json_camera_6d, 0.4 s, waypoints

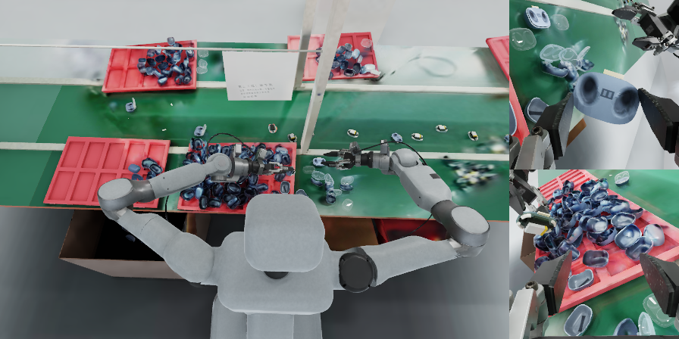R 292 -44 1217, -91 -3 40, 34 -61 72, 61. L 138 6 1189, 91 9 40, 41 -17 -90, 55. Camera 1247, 0 -47 -88
{"right": {"position": [0.292, -0.044, 1.217], "rotation": [-0.224, -0.791, -0.570, 0.336, -0.611, 0.717], "gripper": 0.061}, "left": {"position": [0.138, 0.006, 1.189], "rotation": [0.015, -0.981, 0.192, 0.407, -0.170, -0.897], "gripper": 0.055}}

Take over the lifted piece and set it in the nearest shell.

{"right": {"position": [0.352, -0.050, 1.290], "rotation": [-0.656, -0.583, -0.480, 0.256, -0.770, 0.585], "gripper": 0.060}, "left": {"position": [0.154, 0.046, 1.224], "rotation": [0.270, -0.960, 0.077, 0.700, 0.141, -0.700], "gripper": 0.041}}
